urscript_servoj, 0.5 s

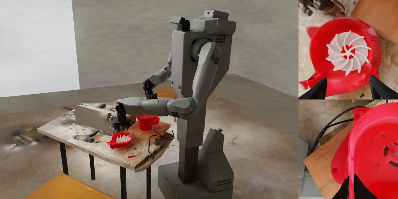R joints 13 -48 28 127 7 -29 56, 284 -79 162, 0 66 -75, 100 1 1, 7. L joints 40 32 -59 -83 -19 18 78, 565 61 119, -11 -30 -95, -94 35 0, 58. Camera 967 1697 949, -32 -88 -34, -94 34 0
servoj([0.2209, -0.8348, 0.4849, 2.2092, 0.1179, -0.5021, 0.9805]) # right
rq_move(235) # right
servoj([0.7040, 0.5591, -1.0297, -1.4427, -0.3387, 0.3087, 1.3527]) # left
rq_move(91) # left

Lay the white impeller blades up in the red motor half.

rq_move(255) # right
servoj([0.7625, 0.5044, -1.0930, -1.2927, -0.3537, 0.0065, 1.3779]) # left
rq_move(0) # left
